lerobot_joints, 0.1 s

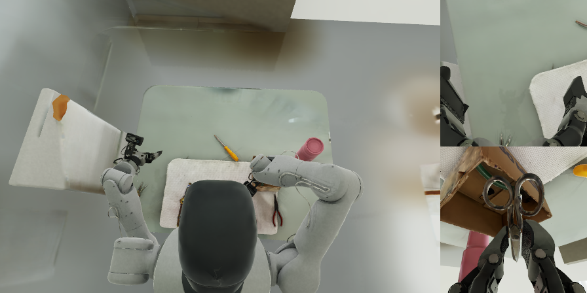R joints -137 70 116 -112 -53 -32 21, 399 -190 143, 22 -8 -97, 62 78 8, 16. L joints 82 -86 -117 -118 60 -34 -70, 461 340 220, 80 -23 -56, -27 -96 2, 121. Camera 65 -16 1336, 35 2 -94, 6 -100 0
{"right_j1.pos": -136.8, "right_j2.pos": 70.4, "right_j3.pos": 116.2, "right_j4.pos": -111.7, "right_j5.pos": -53.5, "right_j6.pos": -31.7, "right_j7.pos": 21.4, "right_grip.pos": 13, "left_j1.pos": 82.0, "left_j2.pos": -85.6, "left_j3.pos": -117.4, "left_j4.pos": -117.5, "left_j5.pos": 60.2, "left_j6.pos": -34.3, "left_j7.pos": -70.2, "left_grip.pos": 100}

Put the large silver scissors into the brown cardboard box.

{"right_j1.pos": -134.0, "right_j2.pos": 65.7, "right_j3.pos": 111.1, "right_j4.pos": -112.4, "right_j5.pos": -64.8, "right_j6.pos": -31.5, "right_j7.pos": 15.7, "right_grip.pos": 0, "left_j1.pos": 82.0, "left_j2.pos": -85.6, "left_j3.pos": -117.4, "left_j4.pos": -117.5, "left_j5.pos": 60.2, "left_j6.pos": -34.3, "left_j7.pos": -70.2, "left_grip.pos": 100}
